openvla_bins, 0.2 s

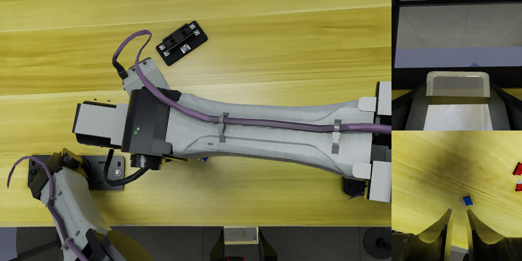R -27 17 627, 2 -10 99, 87 -49 -7, 16. L 89 213 690, 6 -36 93, -100 2 7, 66. Camera 697, -10 -13 -99

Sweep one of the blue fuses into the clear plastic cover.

137 131 131 127 129 128 45 128 128 128 128 128 129 76
